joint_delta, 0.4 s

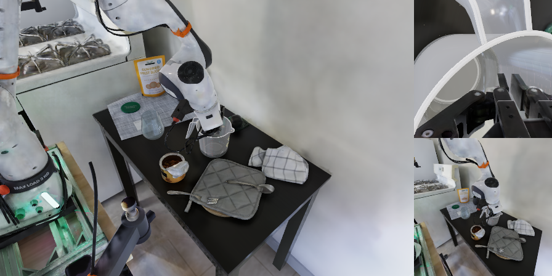R joints -9 25 0 -127 77 167 -12, 581 -110 74, 42 16 -89, 85 28 45, 8. Camera 86 -670 691, 47 59 -66, 78 -63 -1

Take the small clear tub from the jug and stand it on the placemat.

R491538512528538514460501
